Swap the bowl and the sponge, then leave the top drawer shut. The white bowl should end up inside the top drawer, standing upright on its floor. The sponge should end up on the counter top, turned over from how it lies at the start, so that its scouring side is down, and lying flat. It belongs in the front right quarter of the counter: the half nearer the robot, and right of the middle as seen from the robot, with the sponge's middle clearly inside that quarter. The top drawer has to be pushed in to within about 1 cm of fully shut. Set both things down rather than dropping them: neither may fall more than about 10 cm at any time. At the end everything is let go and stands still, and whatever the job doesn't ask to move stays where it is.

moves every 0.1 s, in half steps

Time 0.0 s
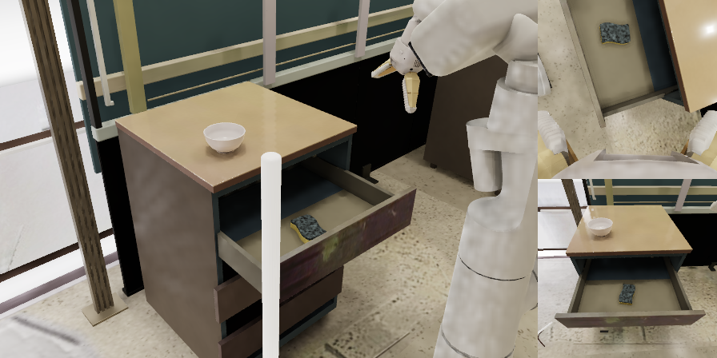C532 R580629565466594510541525412165e658592489

R491520495502490497495
R482540491505482494495
R467570481509468489487
R458588476510458488489
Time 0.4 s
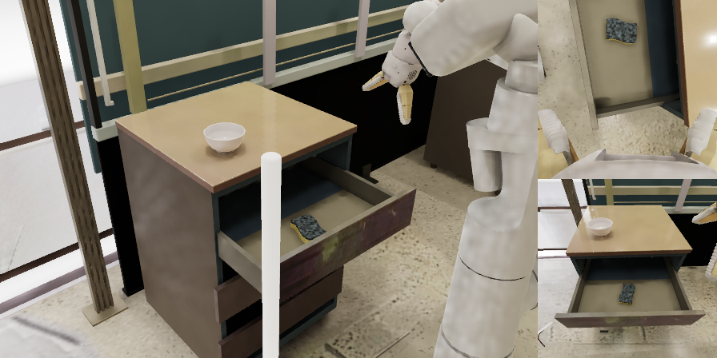C532 R576640563469595510557526422153e657593490

R447604470510452485481
R444614471509448482486
R441620468508444481480
R441620468508444483487
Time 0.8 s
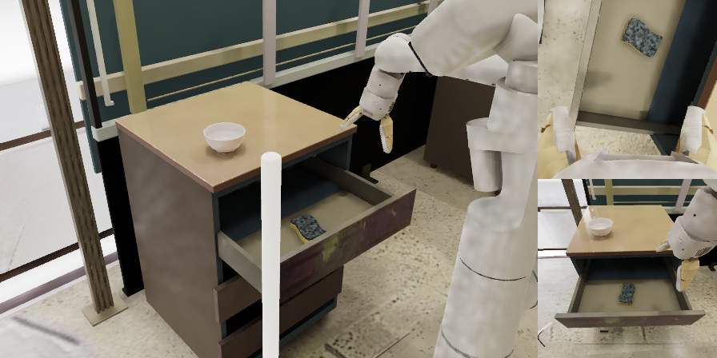C532 R566662557478597507584523451128e652594496

R442620467505444484480
R442620467504444483486
R439622467503444484484
R439622467501444486491
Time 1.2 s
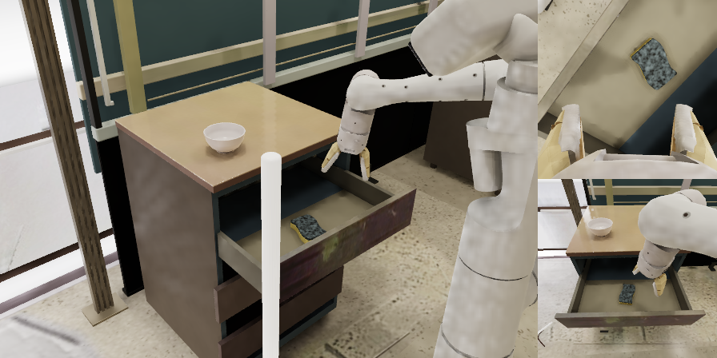C532 R555686551486599504598514490106e642597506

R442620467500444484493
R441620465500444484500
R442614467497448488500
R445606469496450489500
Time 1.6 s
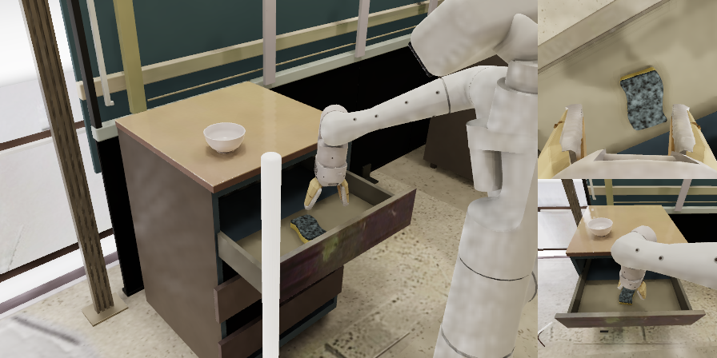C532 R544708546495600500596505528101e628603518

R459582478498462490500
R471564479498474493500
R484532488498486496500
R495512493
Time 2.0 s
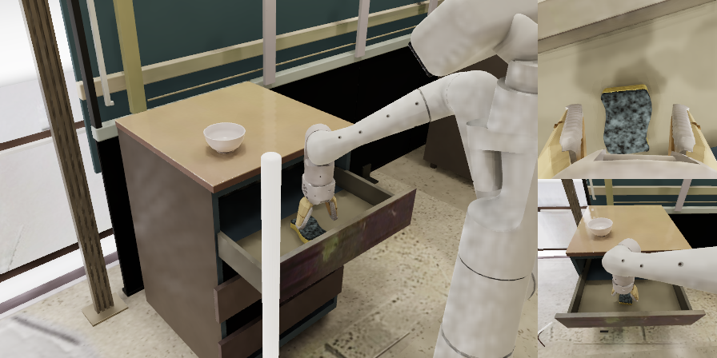C532 R539719543499600499590502543101e619608524

hold
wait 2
R499522502
R499542504
R502560504
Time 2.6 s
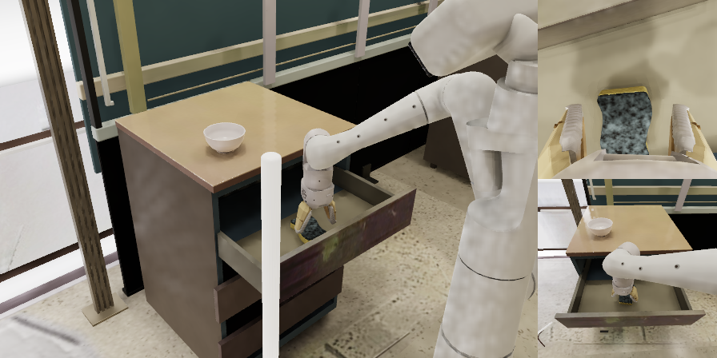C532 R539724544498600499590502544101e617610526

R503564505
R503550502
R503534500
R502516501500500500460
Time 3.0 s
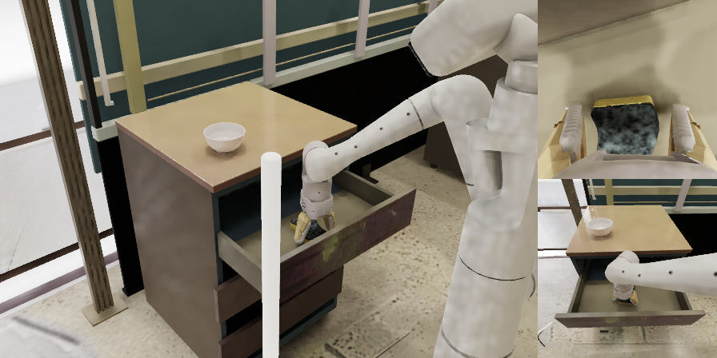C532 R539732544499600498590502544094e614613529

R502506501500500500460
R502502501500500500460
R502502501500500500460
R502502501500500500460
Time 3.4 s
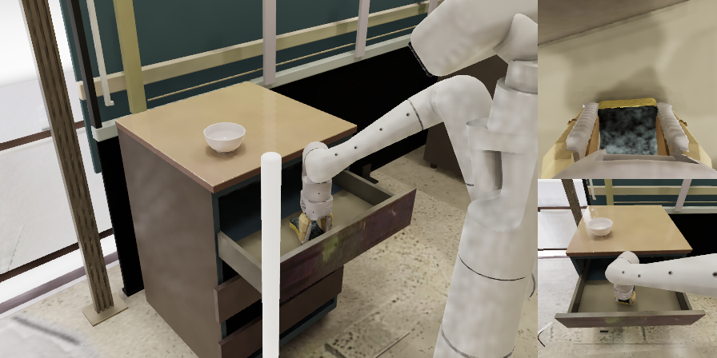C532 R539732544499600498590502544065e614613529

R502500501500500500460
R502500501500500500460
hold
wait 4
R501484498502502501490
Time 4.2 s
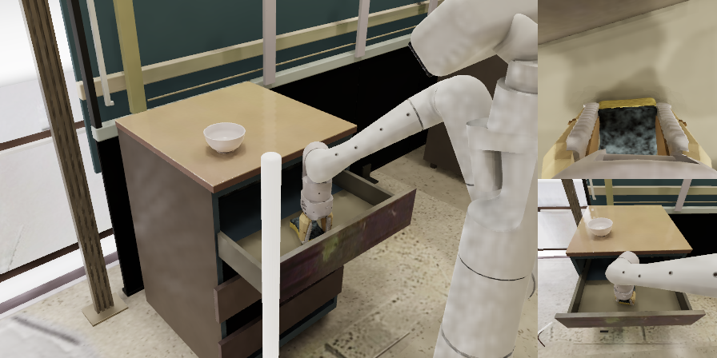C532 R539732544499600498590502544064e615612528

R503466500502504501490
R506430499504512508490
R506406499504520514490
R514382501507528521490
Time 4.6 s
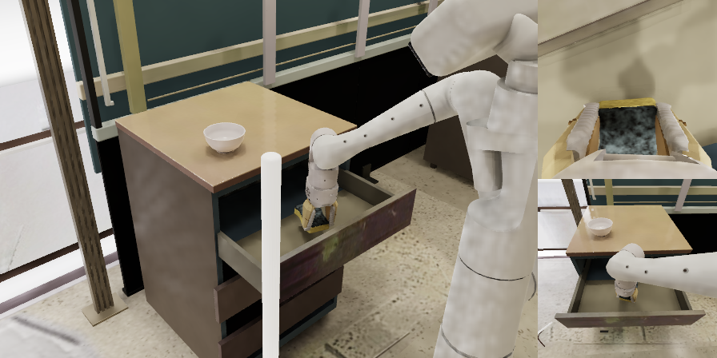C532 R541719544492600501594507533063e624607522

R518372499506534525490
R519366508505540532490
R514370514504542534490
R505378535500548538490
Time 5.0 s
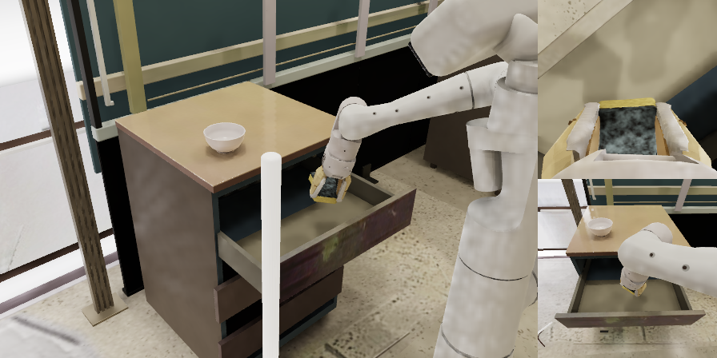C532 R543694546472596507596528505063e641598507

R491382549496552543490
R484392572490554548490
R477396584484556552490
R476402591479554552490
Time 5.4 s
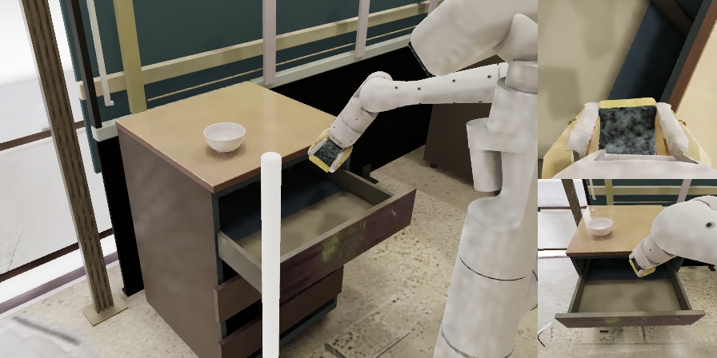C532 R537672560444581516574558466063e650596500

R473408588475550554490
R474410590468546556490
R474410590463542555490
R473412594458538556490
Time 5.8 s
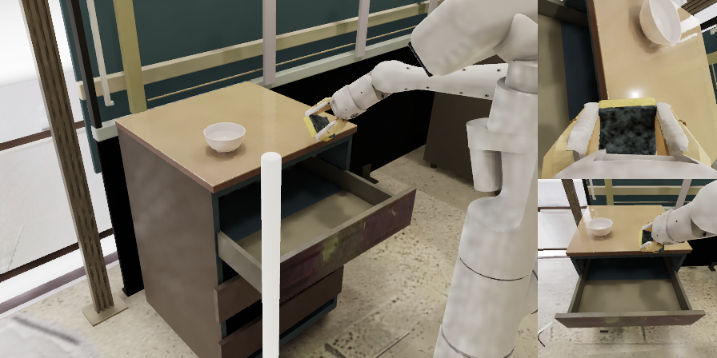C532 R530652578421558521531567432063e653599504

R472414593457532557490
R467438596455526556490
R458458597451522555490
R449492602449514551490
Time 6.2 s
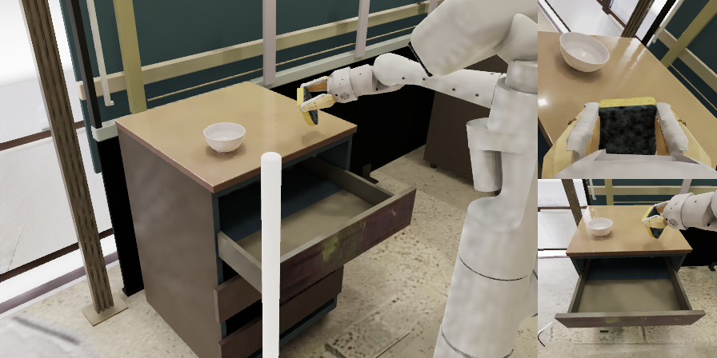C532 R523637598407529522493545411063e651610518

R443512606452508551490
R440532603453504547490
R443536597453502542490
R453530572464498532490
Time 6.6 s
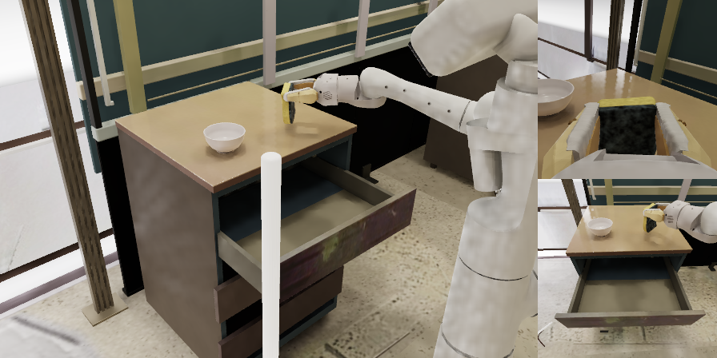C532 R513640618402505520481511402063e645630538

R461524548474496523490
R480510525487498513490
R488504506496498505490
R494496498
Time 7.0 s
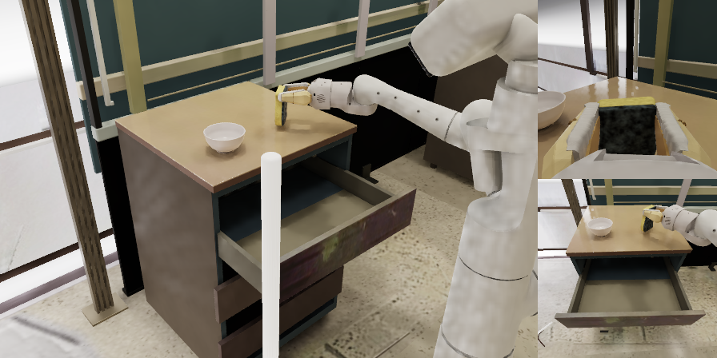C532 R510643623402499518482502402063e641639544

R497494498
R497496498
R497496498
R497498498
hold
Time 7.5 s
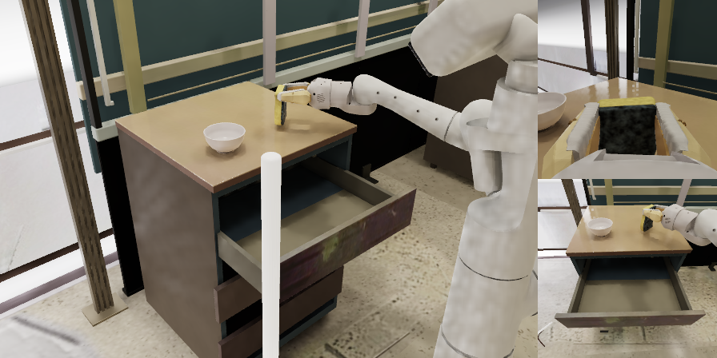C532 R509642623402499518482502402063e640639544

hold
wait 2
R500512500498500499508
R501524498
R515532497499500494500
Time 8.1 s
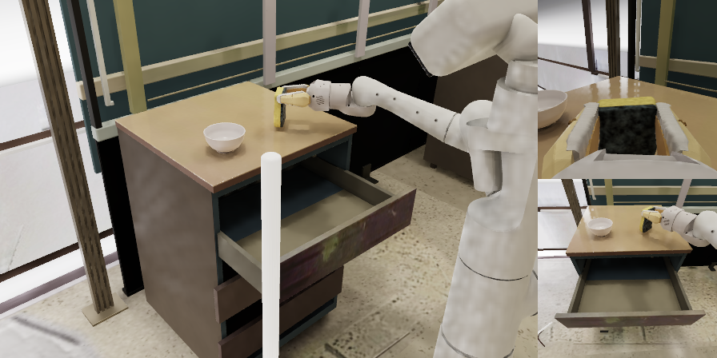C532 R509645622401500517483501401063e641639544

R530532498498502490500
R548522498498502483500
R559520493499500476508
R563524492497500475500
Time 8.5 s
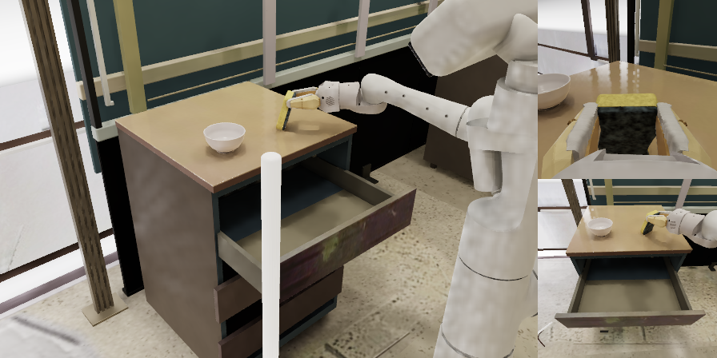C532 R518648621402511518482501402065e645633540

R560528492497500475500
R556532491498500478500
R552536493498500480500
R546540493500500484500
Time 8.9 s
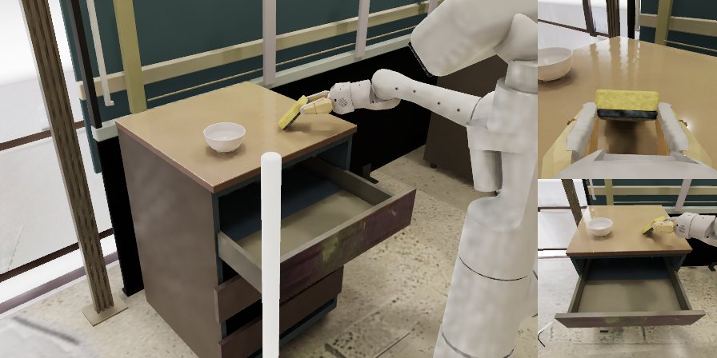C532 R528654620405525517483501401066e649627536

R541544494500500487500
R534546496497500488500
R528546497498500486500
R521546496498500486500
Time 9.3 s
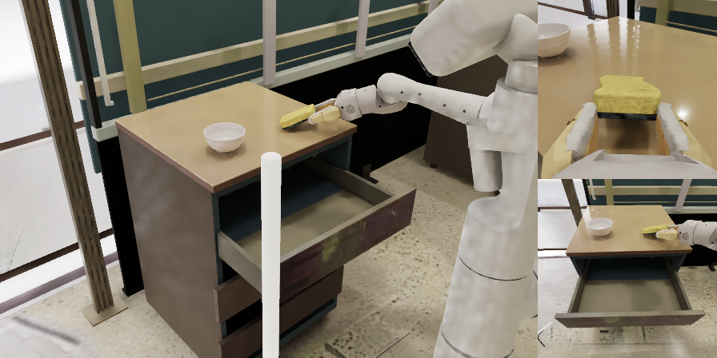C532 R534662619407533517483502401066e651626534

R518542497497500488508
R512532497499500489500
R510526498499500492500
R505512497499500494534
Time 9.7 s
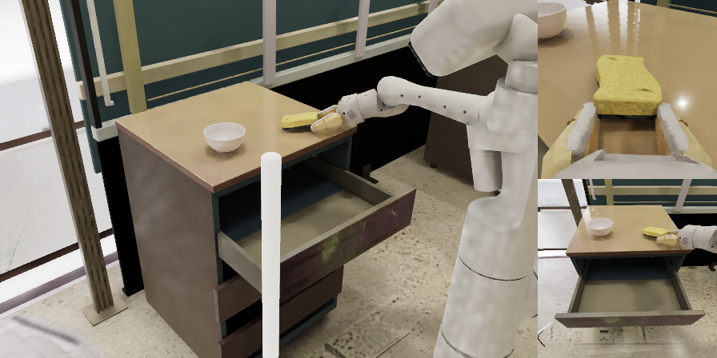C532 R535668619409539516483501401072e650625534

R504506498500500497534
R503498500501500498522
hold
hold
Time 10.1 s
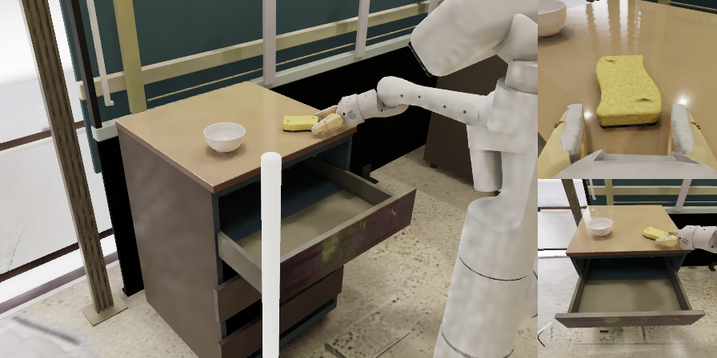C532 R536669619410540516483502401100e650625534

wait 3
R510490498
R517478495
R511464483509498495495
R498458470519496489495
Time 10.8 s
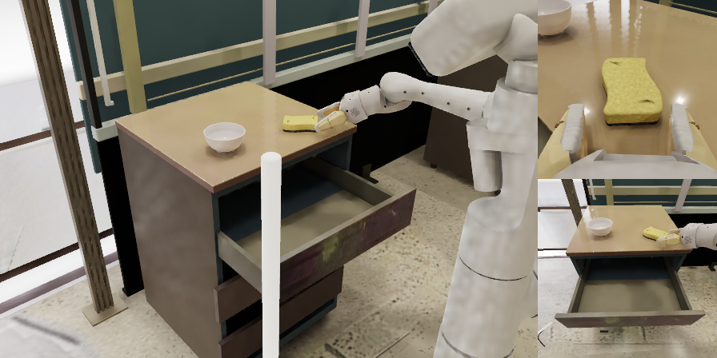C532 R537665616411542517484506401097e650621531

R462458449532488479485
R434464432541484471488
R405466417546478465480
R396468412548472462486
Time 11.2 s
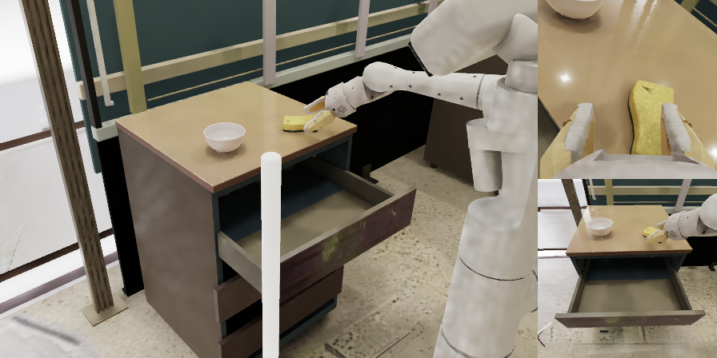C532 R525660603420556521501537407075e642609522

R387470407547468461480
R389472406544466461487
R386476406544460458486
R384480408542456454493
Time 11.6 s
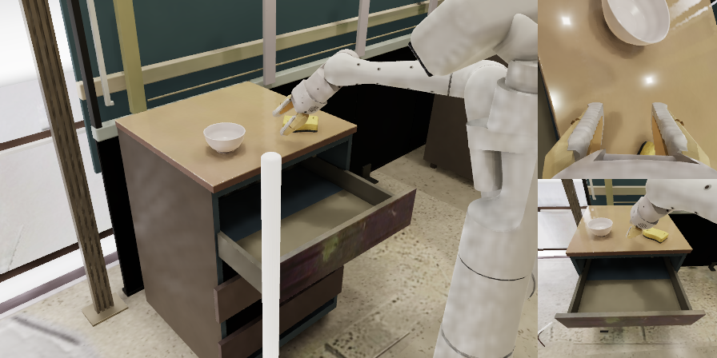C532 R504658585436573523539558428054e625602518

R389484414539454454495
R393486419534454458500
R416492438523464468500
R433500452514472476500
